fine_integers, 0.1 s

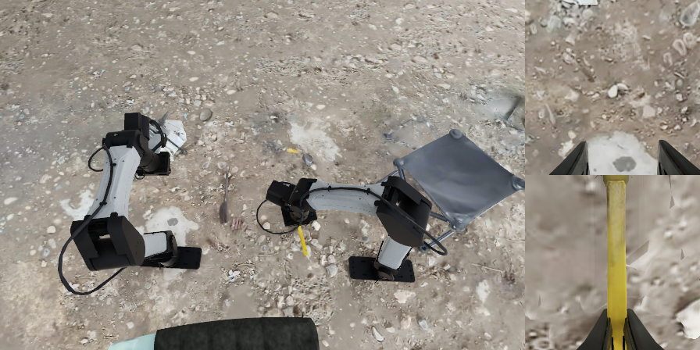R 142 -72 31, 9 -5 -99, 25 -97 7, 10. L 238 377 161, 24 2 -97, 6 -100 0, 44. Camera -180 25 936, 48 3 -88, 6 -100 0
14227,-7212,3134,30503,3901,1274,989,23832,37716,16098,-31090,-999,-3808,4439

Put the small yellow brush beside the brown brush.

16925,-2998,9137,31262,3502,2128,0,23807,37741,16082,-31090,-999,-3809,4478
